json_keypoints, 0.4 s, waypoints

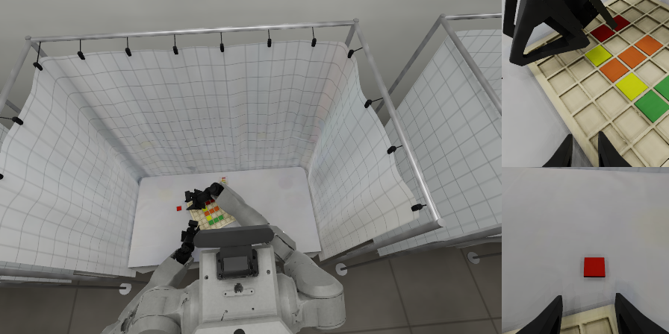R 483 284 41, -16 84 -51, 99 17 -3, 43. L 360 236 38, 76 -12 -63, -24 -97 -10, 20. Camera 37 -30 1355, 44 -3 -90, -7 -100 0
{"right": {"points": [502.3, 182.8, 101.9, 452.0, 278.9, 41.7, 513.8, 289.5, 39.6]}, "left": {"points": [268.4, 250.2, 114.2, 355.4, 216.3, 36.1, 364.9, 255.2, 40.3]}}

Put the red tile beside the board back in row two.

{"right": {"points": [500.4, 224.8, 105.8, 448.0, 316.3, 40.2, 511.1, 326.8, 35.8]}, "left": {"points": [265.5, 251.0, 110.9, 353.1, 220.9, 33.0, 360.8, 251.3, 36.3]}}
